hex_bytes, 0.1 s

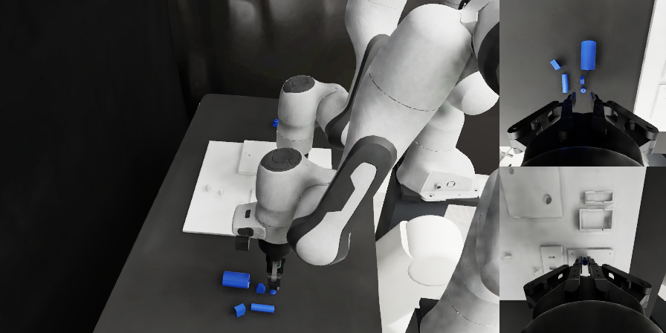R 109 838 895, 0 100 0, 99 0 -11, 12. L 55 819 609, 0 100 0, 11 0 99, 32. Camera 880, 0 64 77, 100 0 0

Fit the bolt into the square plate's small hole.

7FE7FE8248087FD803FFB8037FF84B800800800A00
